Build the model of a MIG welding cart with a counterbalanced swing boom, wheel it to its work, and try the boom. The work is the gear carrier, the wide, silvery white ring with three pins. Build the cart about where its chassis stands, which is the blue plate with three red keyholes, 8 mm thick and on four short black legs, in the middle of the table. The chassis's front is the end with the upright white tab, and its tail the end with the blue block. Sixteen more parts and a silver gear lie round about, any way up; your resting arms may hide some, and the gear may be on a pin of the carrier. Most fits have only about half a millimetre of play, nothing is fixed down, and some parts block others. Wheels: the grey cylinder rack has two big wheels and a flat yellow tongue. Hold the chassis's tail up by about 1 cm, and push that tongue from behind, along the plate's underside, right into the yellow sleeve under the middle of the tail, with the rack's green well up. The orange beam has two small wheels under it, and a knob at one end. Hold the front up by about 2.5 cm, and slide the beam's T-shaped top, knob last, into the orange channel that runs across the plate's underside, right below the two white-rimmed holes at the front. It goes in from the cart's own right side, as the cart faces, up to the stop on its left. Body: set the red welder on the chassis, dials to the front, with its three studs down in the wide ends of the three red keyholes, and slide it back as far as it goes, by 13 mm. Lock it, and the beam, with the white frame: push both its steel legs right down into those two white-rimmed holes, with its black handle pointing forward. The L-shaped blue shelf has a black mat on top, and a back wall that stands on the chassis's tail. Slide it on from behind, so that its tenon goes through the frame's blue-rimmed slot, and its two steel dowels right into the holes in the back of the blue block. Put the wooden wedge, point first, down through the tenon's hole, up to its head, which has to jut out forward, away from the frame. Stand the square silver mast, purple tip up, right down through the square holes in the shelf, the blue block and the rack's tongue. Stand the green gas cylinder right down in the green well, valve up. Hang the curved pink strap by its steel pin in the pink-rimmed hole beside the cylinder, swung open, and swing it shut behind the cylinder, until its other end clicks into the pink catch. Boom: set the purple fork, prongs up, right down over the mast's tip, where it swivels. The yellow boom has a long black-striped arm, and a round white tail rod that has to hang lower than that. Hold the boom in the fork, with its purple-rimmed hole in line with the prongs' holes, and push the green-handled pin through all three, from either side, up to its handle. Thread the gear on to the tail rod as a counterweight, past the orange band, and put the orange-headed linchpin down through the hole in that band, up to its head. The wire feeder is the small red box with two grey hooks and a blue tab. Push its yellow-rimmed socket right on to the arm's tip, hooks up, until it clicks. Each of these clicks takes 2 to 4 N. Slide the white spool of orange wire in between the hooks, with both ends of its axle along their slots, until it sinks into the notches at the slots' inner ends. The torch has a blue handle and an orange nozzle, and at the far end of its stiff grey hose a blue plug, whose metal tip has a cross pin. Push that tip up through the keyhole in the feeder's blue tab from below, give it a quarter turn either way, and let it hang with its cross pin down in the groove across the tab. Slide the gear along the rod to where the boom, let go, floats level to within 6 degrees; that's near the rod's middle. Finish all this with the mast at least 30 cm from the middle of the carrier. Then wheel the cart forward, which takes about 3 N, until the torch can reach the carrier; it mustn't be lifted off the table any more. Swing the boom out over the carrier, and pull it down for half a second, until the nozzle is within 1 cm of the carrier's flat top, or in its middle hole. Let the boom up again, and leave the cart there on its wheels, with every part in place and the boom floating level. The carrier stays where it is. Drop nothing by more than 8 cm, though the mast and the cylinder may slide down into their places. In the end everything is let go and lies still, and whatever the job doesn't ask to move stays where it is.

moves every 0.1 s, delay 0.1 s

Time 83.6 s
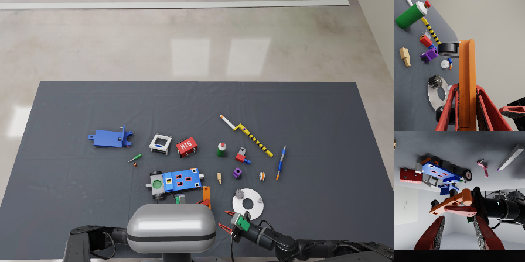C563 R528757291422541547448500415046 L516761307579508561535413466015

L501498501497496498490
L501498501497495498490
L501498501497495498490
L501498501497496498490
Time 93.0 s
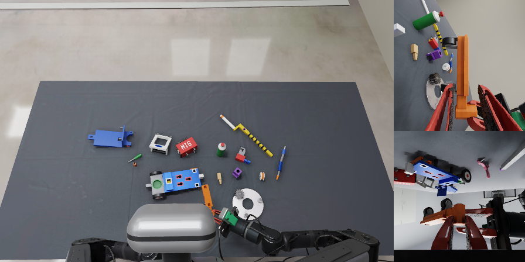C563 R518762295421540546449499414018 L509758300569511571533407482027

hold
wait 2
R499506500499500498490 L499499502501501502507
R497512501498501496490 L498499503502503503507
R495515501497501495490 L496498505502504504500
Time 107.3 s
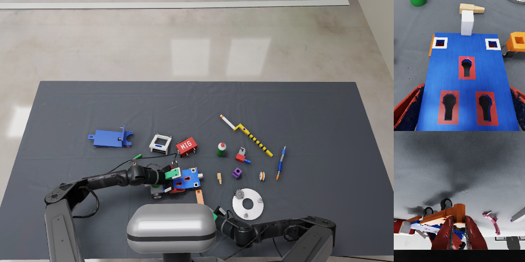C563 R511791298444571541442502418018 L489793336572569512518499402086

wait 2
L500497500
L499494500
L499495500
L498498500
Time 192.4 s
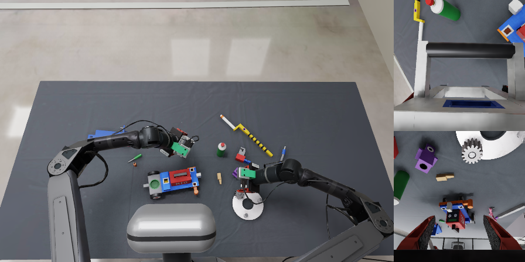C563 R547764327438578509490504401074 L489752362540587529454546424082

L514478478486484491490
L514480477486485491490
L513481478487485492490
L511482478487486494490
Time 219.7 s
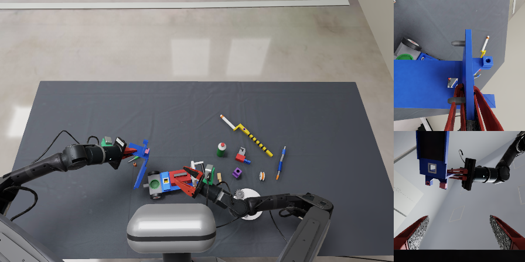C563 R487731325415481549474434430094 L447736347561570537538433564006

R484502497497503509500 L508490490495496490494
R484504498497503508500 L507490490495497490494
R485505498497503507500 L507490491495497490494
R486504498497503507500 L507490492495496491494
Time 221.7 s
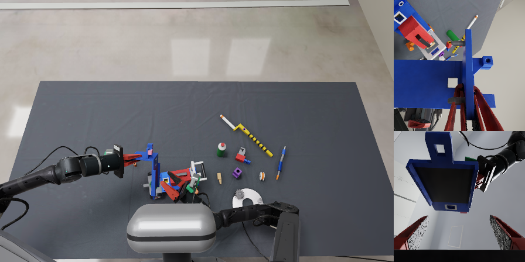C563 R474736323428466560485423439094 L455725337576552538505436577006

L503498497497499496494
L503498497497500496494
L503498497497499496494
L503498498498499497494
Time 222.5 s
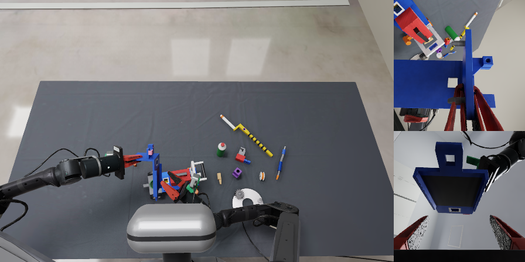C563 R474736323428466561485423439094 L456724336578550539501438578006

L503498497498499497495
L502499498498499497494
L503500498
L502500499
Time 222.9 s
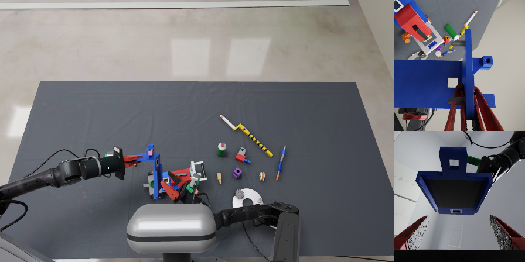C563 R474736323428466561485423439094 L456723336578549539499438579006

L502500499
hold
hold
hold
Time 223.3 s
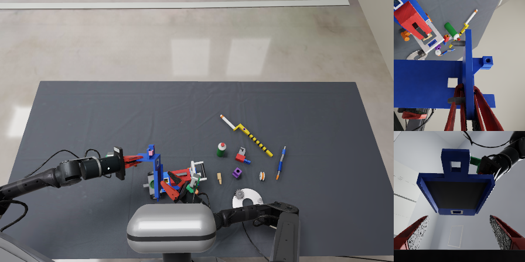C563 R474736323428466561485423439094 L456723335579548538498439579006

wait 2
R497499504
R494498506
R492498507
R492497506499500501500
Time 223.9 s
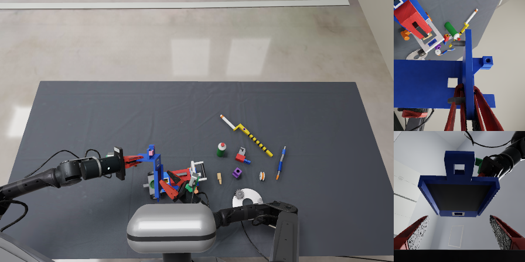C563 R473736325428466561485422439094 L457723335579547538498439579006

R493497506
R494497504
R495497504
R496498504
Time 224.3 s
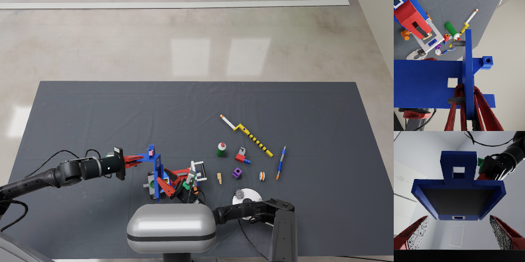C563 R470735326429466561485422439094 L457723335579547538498439580006

R496498505
R496498504
R496497504
R497498503
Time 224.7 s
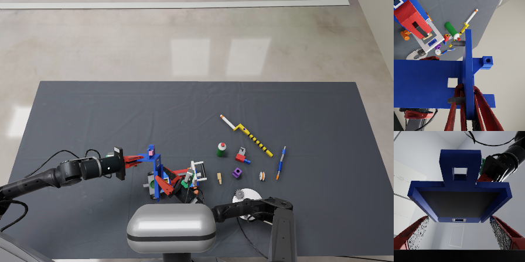C563 R469735328429466561485422439094 L457723335579547538498439580006

R497498503
R497498503
R497498503
R498498502
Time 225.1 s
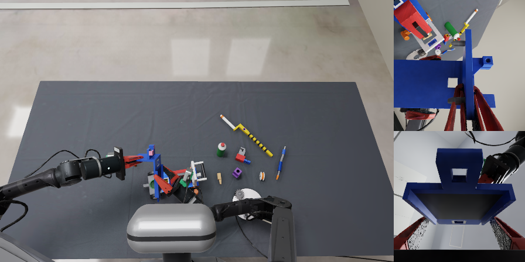C563 R468734329429466561486422439094 L457723335579547538498439580006

R498499502
R498499502
R498499503
R498498503
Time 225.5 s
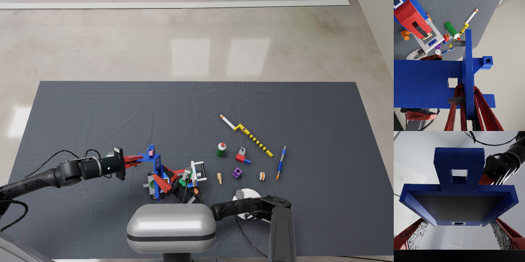C563 R467734329429466561486422439094 L457723335579547538498439580006

R498498502
R498499502
R498499502
R498499502
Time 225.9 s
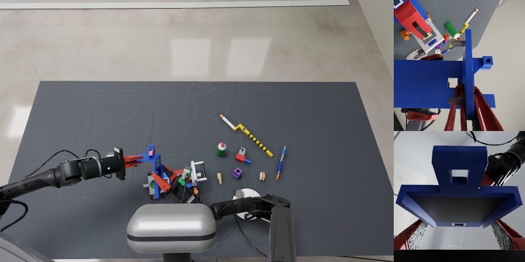C563 R467734330429466561485422439094 L457723335579547538498439580006

R498498502
R498499502
R499499502
hold
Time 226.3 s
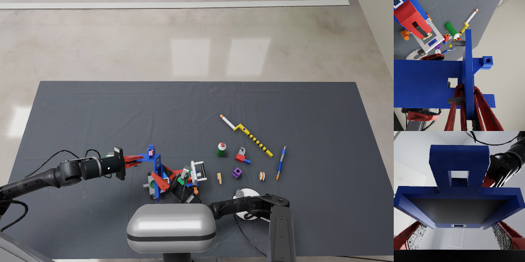C563 R466733330429466561486422439094 L457723335579547538498439580006

R500499501500500500460
R500499501500500500460
R500499501500500500460
R500499500500499500460
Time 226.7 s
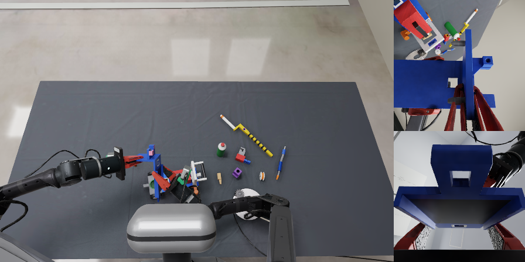C563 R466733330429466561485422439080 L457723335579547538498439580006

R500499500500499500460
R500499500500500500460
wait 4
L500500500500501500514
L500500500500500500512
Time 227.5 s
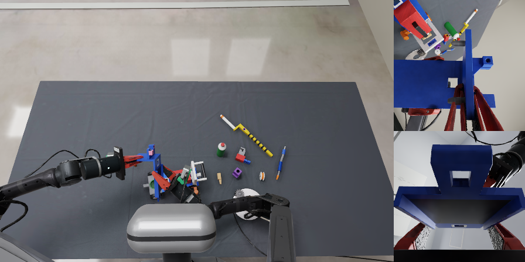C563 R466733331429466561485422440080 L457723335579547538498440580007

L500500500500500501509
L499501499
hold
hold
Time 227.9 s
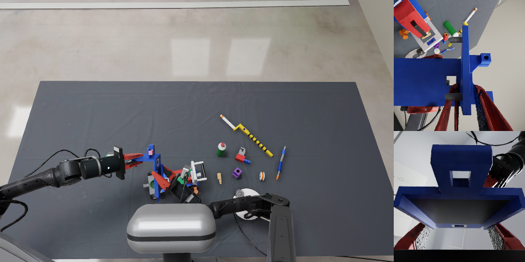C563 R466734331428467561485421440080 L457722335580547538497439579016

L501498497
L502494494
L503488491
L502485490
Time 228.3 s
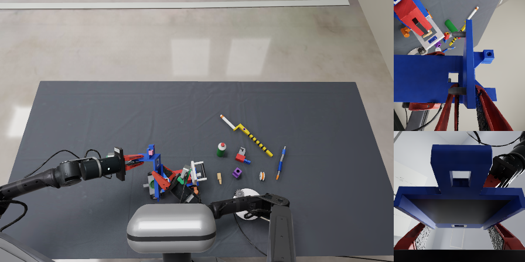C563 R466734331428466561485421440080 L458721334580547537498440580016

L501486492
L500488493
L499493497
L499497499
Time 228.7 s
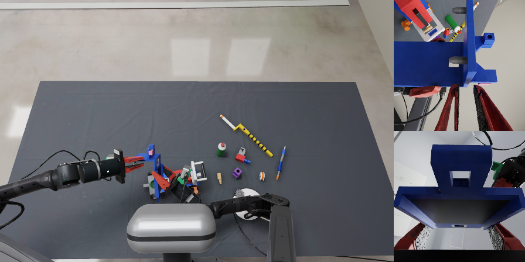C563 R466734331428466561485421440080 L459717330580547537498440580016

hold
hold
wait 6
R505501501500501496490 L494502500503502500507
R510502501501501493490 L488503500506503501507
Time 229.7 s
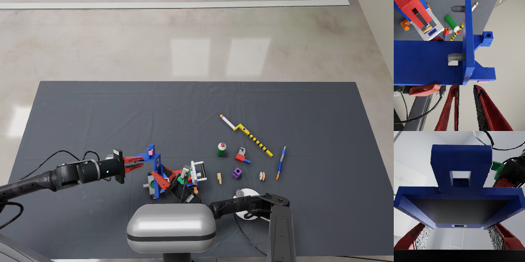C563 R466734330428467561485422440080 L458716330580547538499438579018

R511501501500501494490 L487504501504502501500
R513503503500502492490 L487505502506503501513
R513503502500502490490 L486505502508504501513
R514502501501502489490 L484507502508504501507
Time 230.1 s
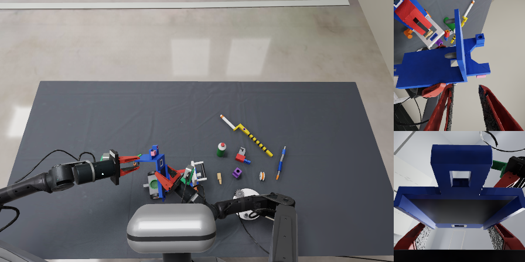C563 R469735331426475563475424440080 L454717329581546537507430571031

R510501502500501493490 L488506502505502501500
R510502502500501492490 L488506503506502501513
R511503502501501488490 L488507501510505502513
R510501501501501488490 L487508502509504501508
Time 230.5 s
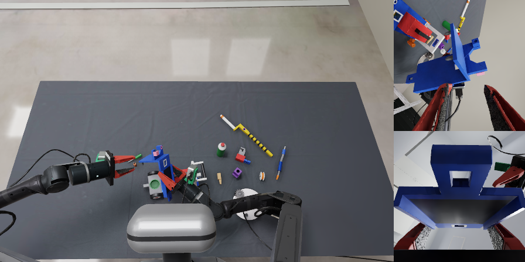C563 R473737331425484564464429439080 L450719329582544537514422562043

R511502502501501487490 L486509502509504502514
R511504501501500485490 L486509502511506503513
R509501501500500489490 L489507502508504501507
R508501501501499488490 L489508503509504501513
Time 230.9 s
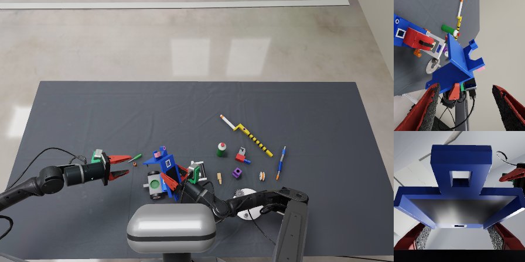C563 R477738331423498564450438439080 L446722329584542536523415547059

R509504501501498484490 L488510502513507503513
R510504502501497482490 L487512503513507503520
R510503503502497482490 L488513502513507503514
R508502502502496482490 L489513501514507504518
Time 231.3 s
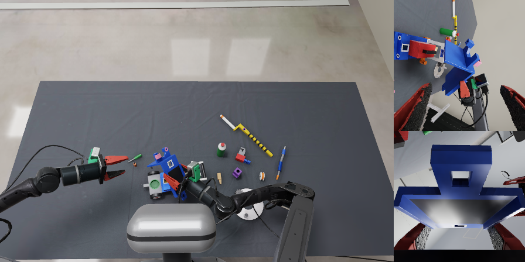C563 R479740332423513562441450437080 L443724329586539534530409528077

R506502501502495483490 L490513502514507504512
R505502502502494483490 L491512501514508504507
R505503502501493483490 L492513501513508503500
R504502502501492484490 L494513501513508503500
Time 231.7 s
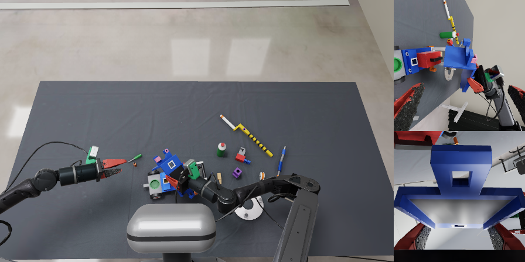C563 R482743332424533556435470431080 L439728329588536531538408499095

R503503503501492484490 L494513501513508504500
R501504504501491484490 L496513499514509504500
R500504505501490485490 L498513499514510504500
R497503503500488486490 L499513499513510504500
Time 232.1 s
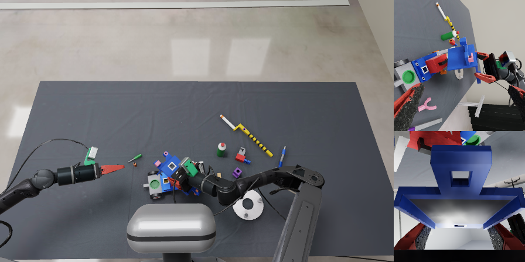C563 R484745332428550547439486422080 L436732329589535528542413474096

R496503503500488487490 L501512500514510503500
R494502503500487488490 L502512501515509503500
R493503503499486489490 L502513501514509504500
R491503503499485490490 L504512500514510504500
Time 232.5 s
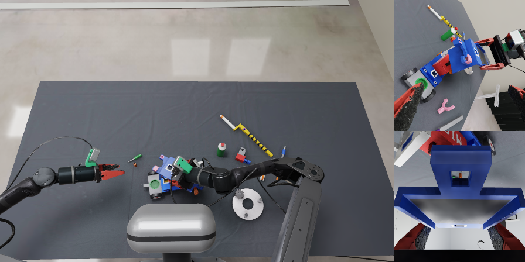C563 R482748332431564534454497412080 L435736329591535523542425449096

R490504503498485491490 L505511501515510503500
R488504502498485492490 L506511501514509503500
R486503503498484493490 L506512501514509504500
R484503502497484496490 L507511501514509504500
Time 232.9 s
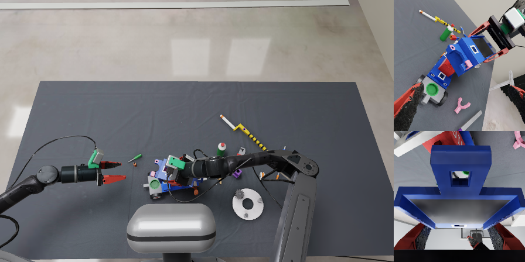C563 R480750333434573520472501404080 L436739329592535519538438431096

R483503502497486498490 L508511501513509503500
R487502501497490498490 L507509500509507502500
R486501500497491499490 L507508500507505502500
R485501501498491500490 L506507501508505502500
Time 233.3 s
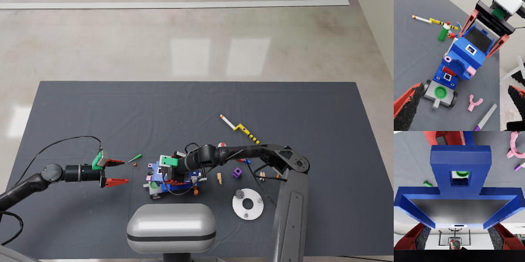C563 R474752333436577503494500400080 L438742329592537515532455417096

R484501501498491500490 L507507501509506502500
R487501500497493500490 L506506501507505501500
R487501499497495501490 L507506500507505501500
R488502500498495501490 L508507500507505502500
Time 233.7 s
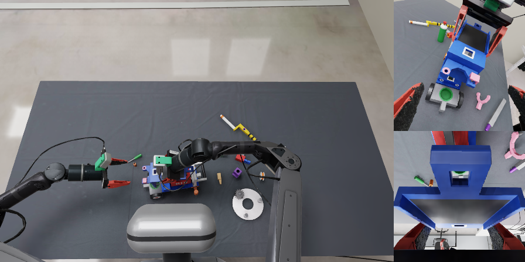C563 R470753333437577495507499400080 L440744329592538513527466410096

R489502499498495501490 L508507500507505502500
R489501499498496501490 L508506501507504502500
R492500499498498501490 L506505501504503501500
R496500499 L507504500504503501500
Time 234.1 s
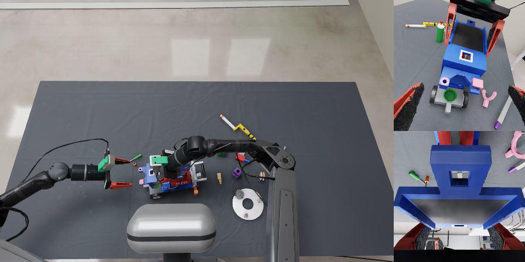C563 R466754334437577490513498401080 L442746329591540511522476406096

L508504501505503501500
L508504501505503501500
L508504501505503500500
L507504500504503500500
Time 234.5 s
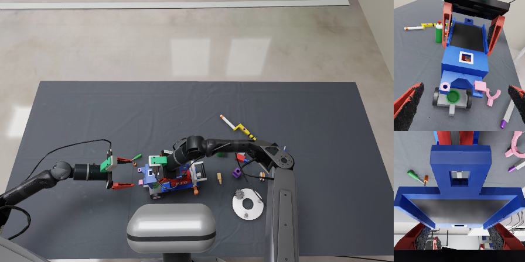C563 R466754333437577490514498401080 L443747329591541511520481404096

L507504500503502501500
L506504501503502501500
L506503501503502500500
L506502500
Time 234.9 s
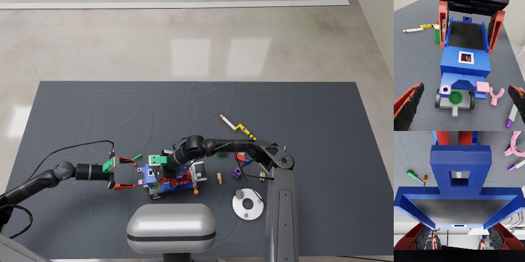C563 R466754333437577489513497401080 L445748329591541510517487402096

L505502500502501500500
L505502501
L506502500502501500500
L506502500
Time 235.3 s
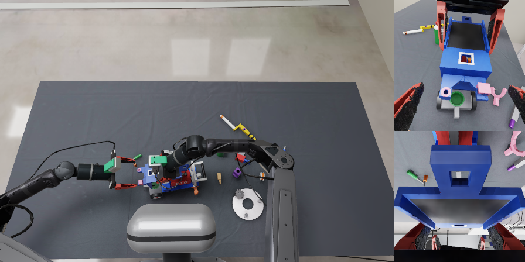C563 R465754333437577489513497401080 L446748329590541510516490402096

L505502500502502500500
L505502500
L505503500
L505503500502501500500
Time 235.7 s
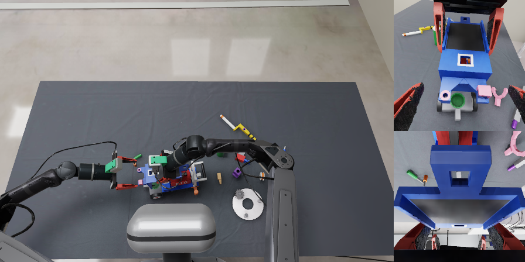C563 R465754333437577489513497401080 L447748329590541510514492401096

L505503500
L506502500502502500500
L506502500
L505501500
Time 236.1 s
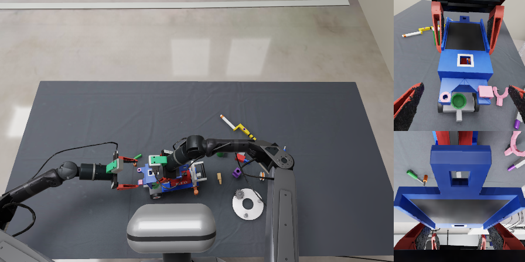C563 R465754333437577489513497401080 L448749329590542510513494401096

L503501500
L502501500
L502501501
L502501501
L502501500
hold
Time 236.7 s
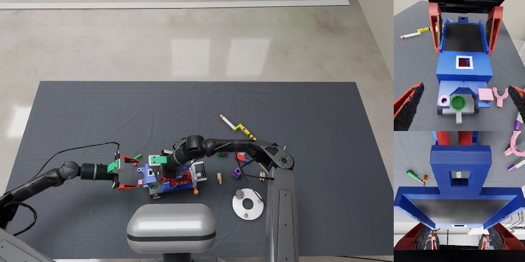C563 R465754333437577489513497401080 L449749329591542509512494401096

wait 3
L504502501
L508504502501499500500
L510505502
L510504500501500500500
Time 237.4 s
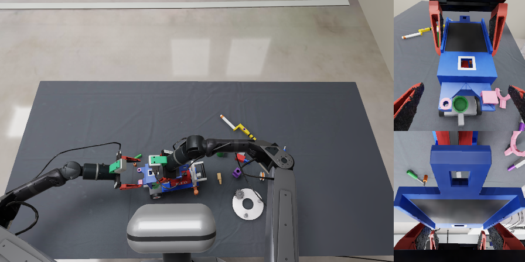C563 R465754333437577489513497401080 L450750330590542510513496401096

L510503500
L508502500
L507502500
L506502500
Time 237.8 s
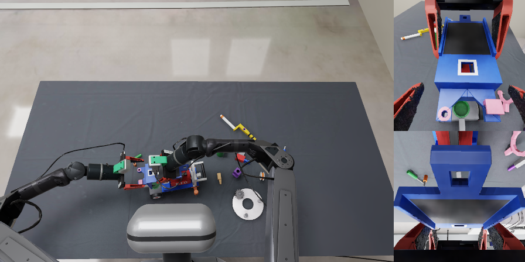C563 R465754333437577489513497401080 L453752331590542510513497401096

L506502500
L506502500
L506502499
L505502499
